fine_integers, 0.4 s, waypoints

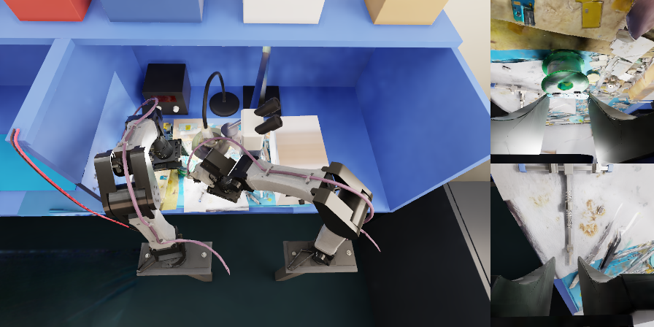R 189 61 48, 19 30 -93, 95 -31 9, 30. L 308 223 53, 5 -14 -99, 100 9 4, 50. Camera -117 33 852, 46 -3 -89, -2 -100 2
18923,6080,4786,-23853,-17653,-5078,2960,30756,22281,5329,20332,22151,-1100,5036

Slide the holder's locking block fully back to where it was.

18971,6081,4920,-23825,-17659,-5136,2970,30268,22001,4826,20224,22218,-994,3648
